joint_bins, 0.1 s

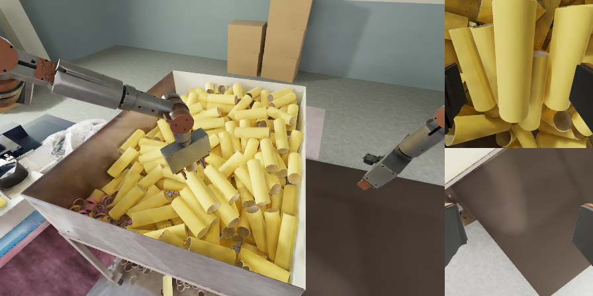R joints -62 44 97 -120 55 127 -7, 581 -451 124, 28 0 -96, 60 -78 18, 72. L joints -26 86 48 -78 -127 48 -100, 656 107 82, 13 -8 -99, 56 -82 14, 68. Torso joints 581. Base. Camera 148 2 626, 75 1 -66, 0 -100 -1

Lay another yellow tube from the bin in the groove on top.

128 128 128 128 128 128 128 254 133 134 132 128 131 120 122 240 128 128 128 128
